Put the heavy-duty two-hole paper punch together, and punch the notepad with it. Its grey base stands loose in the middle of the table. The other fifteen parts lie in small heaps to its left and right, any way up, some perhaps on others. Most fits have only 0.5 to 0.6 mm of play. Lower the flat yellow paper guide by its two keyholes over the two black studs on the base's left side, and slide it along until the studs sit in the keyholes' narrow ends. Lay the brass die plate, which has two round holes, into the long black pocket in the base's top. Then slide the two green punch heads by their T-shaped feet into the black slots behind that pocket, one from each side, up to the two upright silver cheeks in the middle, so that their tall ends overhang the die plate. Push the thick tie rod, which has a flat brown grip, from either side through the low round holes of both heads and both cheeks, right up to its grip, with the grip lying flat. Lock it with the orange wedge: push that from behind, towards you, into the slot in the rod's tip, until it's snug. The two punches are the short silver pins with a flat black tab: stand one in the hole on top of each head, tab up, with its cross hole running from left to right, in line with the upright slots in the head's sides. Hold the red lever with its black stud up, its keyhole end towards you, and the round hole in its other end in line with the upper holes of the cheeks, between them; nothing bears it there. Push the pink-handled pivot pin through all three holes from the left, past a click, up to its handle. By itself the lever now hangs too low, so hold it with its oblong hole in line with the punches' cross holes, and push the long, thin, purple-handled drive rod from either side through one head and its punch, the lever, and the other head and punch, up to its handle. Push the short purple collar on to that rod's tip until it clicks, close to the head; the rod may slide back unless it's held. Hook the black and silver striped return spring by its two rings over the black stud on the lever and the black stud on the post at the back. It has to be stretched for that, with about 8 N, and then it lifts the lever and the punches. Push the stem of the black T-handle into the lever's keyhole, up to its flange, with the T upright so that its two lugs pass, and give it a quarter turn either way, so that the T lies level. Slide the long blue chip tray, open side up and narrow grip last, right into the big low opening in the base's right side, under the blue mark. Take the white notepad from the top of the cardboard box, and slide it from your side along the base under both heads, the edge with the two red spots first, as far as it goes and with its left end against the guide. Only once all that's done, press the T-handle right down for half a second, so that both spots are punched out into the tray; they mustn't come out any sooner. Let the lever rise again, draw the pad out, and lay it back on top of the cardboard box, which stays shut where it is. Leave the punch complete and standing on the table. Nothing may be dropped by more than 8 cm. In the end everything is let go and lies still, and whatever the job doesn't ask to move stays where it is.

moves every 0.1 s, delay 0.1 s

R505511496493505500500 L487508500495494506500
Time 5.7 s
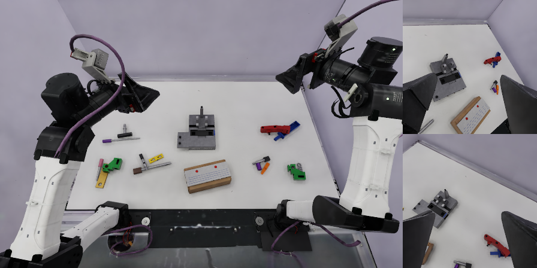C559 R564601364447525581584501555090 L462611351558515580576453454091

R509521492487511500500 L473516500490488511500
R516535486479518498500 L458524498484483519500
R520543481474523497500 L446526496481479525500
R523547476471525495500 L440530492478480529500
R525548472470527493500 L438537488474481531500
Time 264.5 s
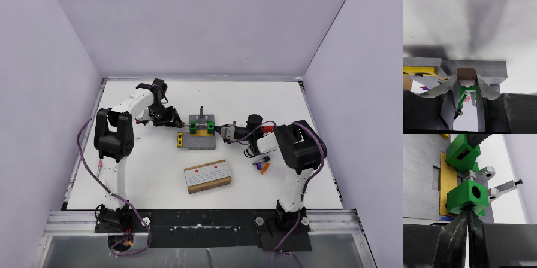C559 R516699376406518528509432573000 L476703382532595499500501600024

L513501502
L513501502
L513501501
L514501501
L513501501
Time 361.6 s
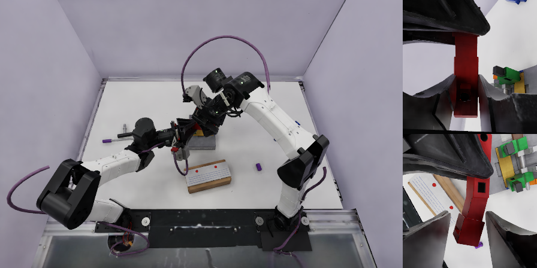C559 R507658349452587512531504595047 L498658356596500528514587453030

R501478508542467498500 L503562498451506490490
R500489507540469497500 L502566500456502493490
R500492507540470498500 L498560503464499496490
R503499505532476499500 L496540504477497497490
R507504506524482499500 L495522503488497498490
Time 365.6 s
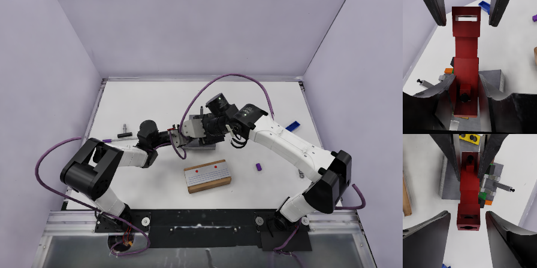C559 R507666351450580532479453585047 L499678357597503525521548414030

R494506502
R494507502
R495505501
R496502501
R498500500
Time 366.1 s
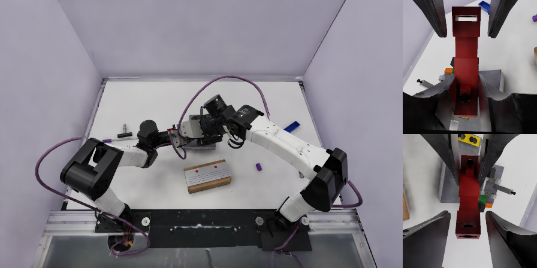C559 R505668352450580532479452585047 L499678357597503525521548414030

R498499500
hold
hold
hold
hold
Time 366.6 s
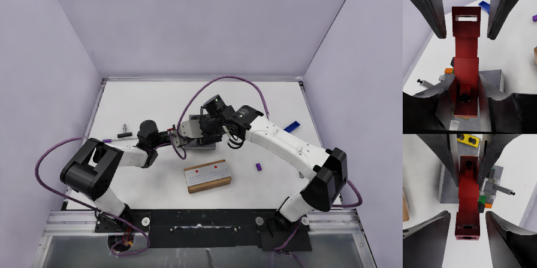C559 R505668352450580533479452585047 L499678357597503525521548415030

hold
hold
R500500500500500500460
R500500500500500500460
R500500500500500500463
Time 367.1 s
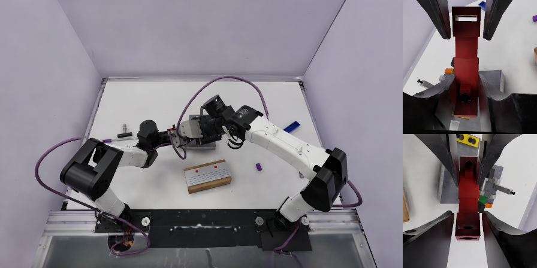C559 R505668352450580533480452585033 L499677357597503525521548415030

R500500500500499500471
R500500500500499500471
R500500500500500500471
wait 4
L500500500500500500514
L500500500500500500510
L500500500500500500509
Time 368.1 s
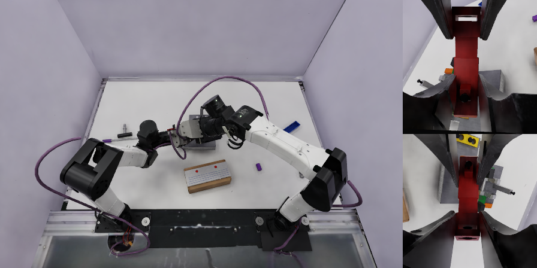C559 R505668352450580533480452585030 L499677357597503525521548415035

hold
L493497495501501500500
L487495490501503500500
L484493486502504500500
L485494488502504500500
L487501493499503500500
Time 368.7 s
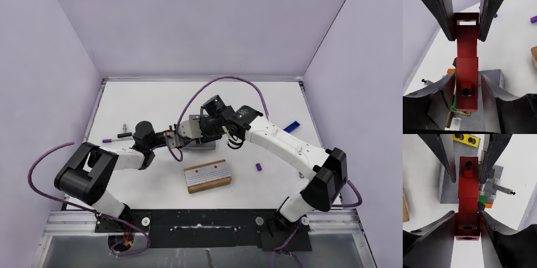C559 R505668352450580533480452585030 L496674355597501524520550416039

L489508496497502501500
L489511500496500501500
L490510501497500501500
L490510501497500501500
L490509501497499501500
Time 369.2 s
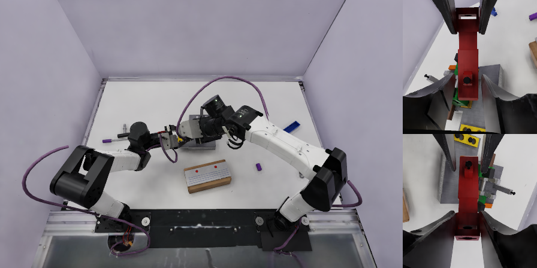C559 R505668352450580533480452585030 L492675354597501524520550416039

L490509501497499501500
L493508500
L496506500
L498505499
L498505499
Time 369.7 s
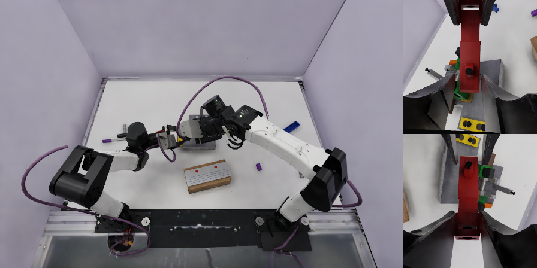C559 R505668352450580533480452585030 L490676355597502526522549416039

L498505499
L498505499
L498505499
L499504499
L500504500
L500503500
L500503501
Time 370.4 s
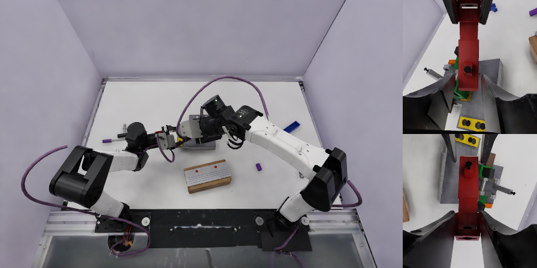C559 R505668352450580533480452585030 L489676355597502525521549415039

L500503501
L500503501
L500502501
hold
hold
hold
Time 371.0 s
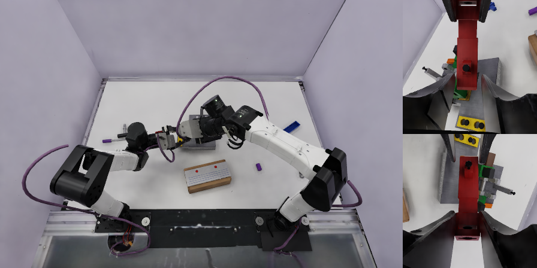C559 R505668352450580533480452585030 L489677355597503525521548415039

R505500505500501500490 L484501503489495500500
R510499510500503500490 L467502505479489500500
R510500510500503500490 L446489512473482498500
R508500508 L434473514473478496500
R505500505 L429468512474477494500
R503500503 L429470511473477493500
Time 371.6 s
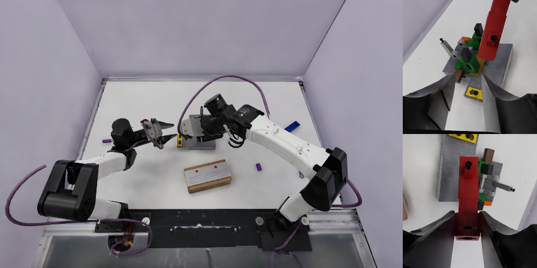C559 R506668354450580534481452586030 L471673360590507544539532414039

R501479502501513502490 L432474509473478491500
R499459501503525504490 L435476506474478489500
R495450505506538511490 L445483502480482491500
R490450509508545518490 L455488499485485493500
R499469507507548522490 L476492496491492495500
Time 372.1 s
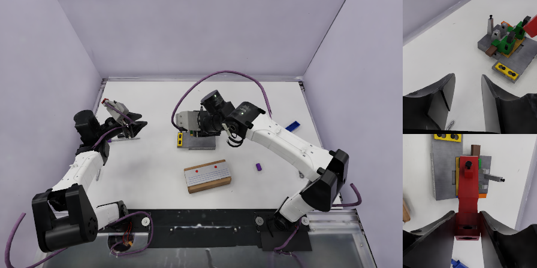C559 R504659354454576545500449586030 L442664366571513569568509427039

R508477507508550525490 L492493495495497496500
R506481508510549529490 L502490496
R505484507511547532490 L504488497
R502484508513545536490 L504488497
R500486510515544539490 L504488497
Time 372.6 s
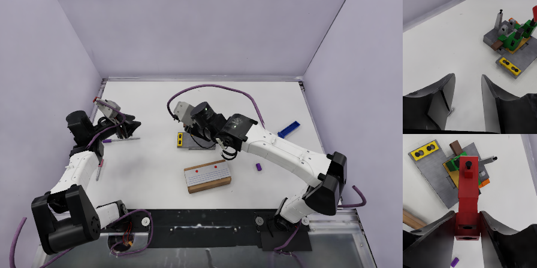C559 R504659353469565569551450570030 L437666365568516572573501431039

R500490509516543541490 L504488498
R499492509517542543490 L503490499
R497504510518540543490 L502494500
R496515510518538542490 L501498500
R497525509518534540490 L501500500
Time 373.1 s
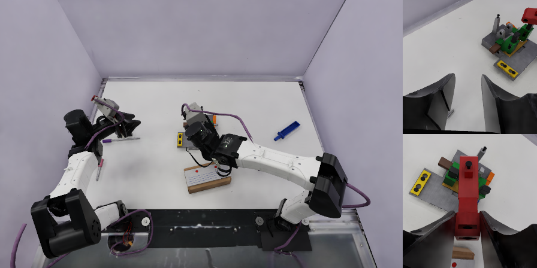C559 R503667353483546587589470533030 L438662365568514572572501431039

R496533507517530537490
R498535506514523528490
R499531505511517521490
R499521506509512516490
R500517505508509512490
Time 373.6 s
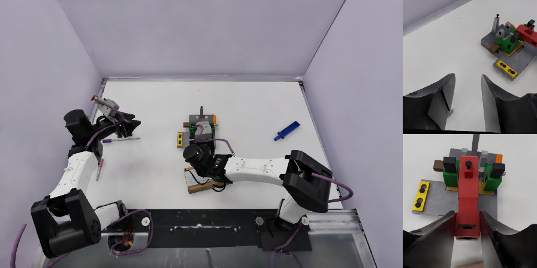C559 R502686352495533594600494507030 L438663364568515571572501431039

R502518508505506506490
R504522510502505501490
R504514510502504500490
R504506507502503500490
R505499506502503501490
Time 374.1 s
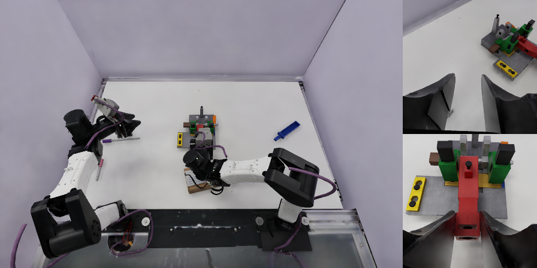C559 R501694353497531595600498504030 L438662364568514571572501431039

R504497505502503501490
R504497504502503500490
R504498504502503500490
R504498504502503500490
R504498503
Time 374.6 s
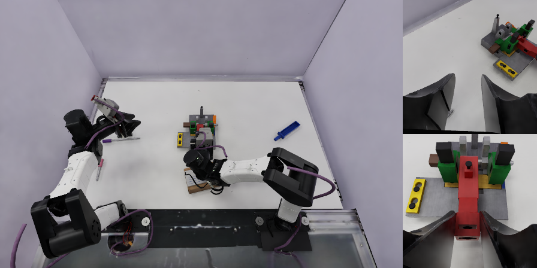C559 R501694354497531595600500504030 L438662364568514571572501431039

R504499502
R503500501
R502501500
hold
hold
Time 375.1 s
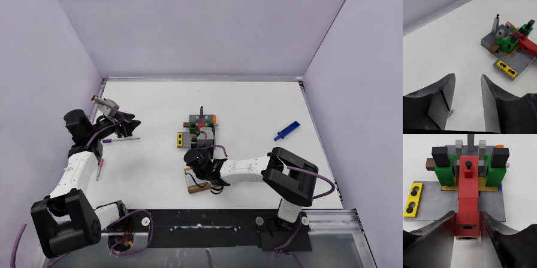C559 R502694355499529596600500501030 L438662364568514571572501431039

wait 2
R500501503
R501501506
R501502508
R501502507
R498501505
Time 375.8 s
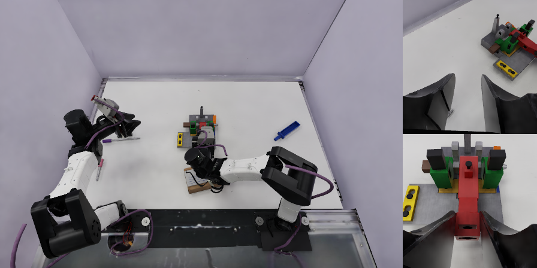C559 R504694357501529596600499499030 L438662364568514571572501431039

R497500502
R496500502
R496501501
R496501502
R495501502
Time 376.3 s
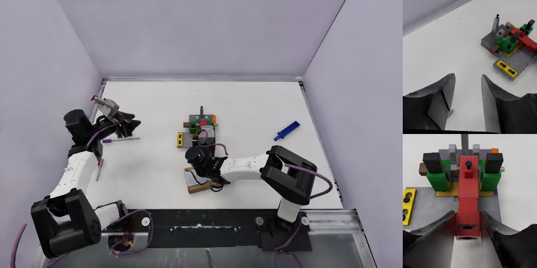C559 R504694358502528596600499499030 L438662364568514571572501431039

R495501501
R495501500
R494501500
R494501500499497500490
R494500500
R495500500
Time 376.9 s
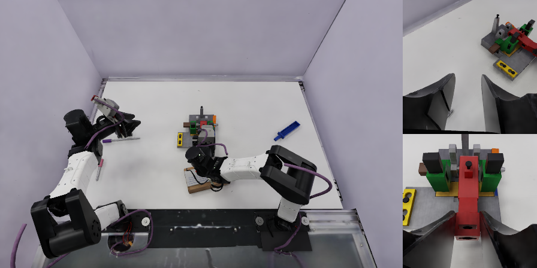C559 R504694358501528596600499499030 L438662364568514571572501431039

R496499500
R497498500
R498498501
R498497501
R499497501
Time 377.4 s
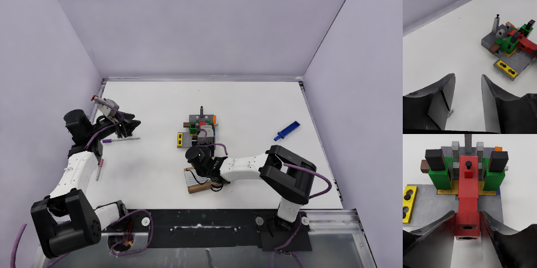C559 R503695358499529596600498501030 L438662364568514571572501431039

R499498501
R499498501
R499498501
R499498501
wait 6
R501500501
hold
hold
R501500502
hold
R501499502499500500490
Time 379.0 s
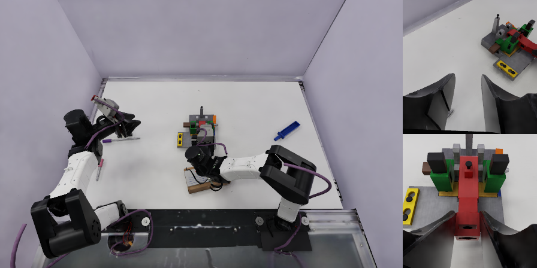C559 R503694358499529596600499501030 L438662364568515572572501431039

hold
R500499501
R500501501
hold
R500501501
hold
R499501501
R499501502
R499501502
R499501502
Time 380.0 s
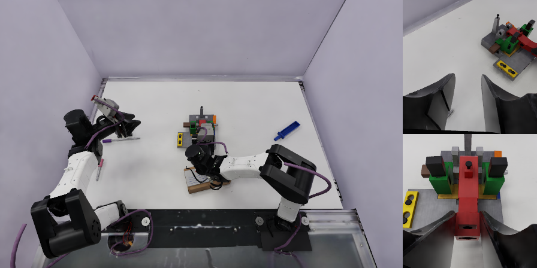C559 R503694359500529596600499500030 L438662364568515572572501431039

R498501502
R498501502
R498501502
R497501502
R497501502
R497501503
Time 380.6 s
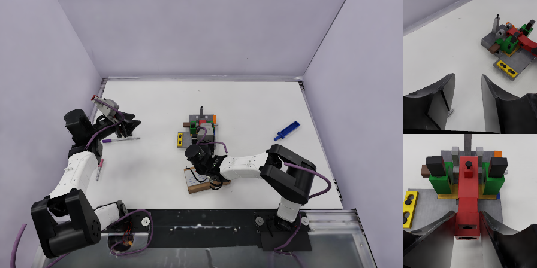C559 R503694359500529596600498500030 L438662364568514572572501431039

R497501504
R497501506
R498501507
R498501509
R498501509
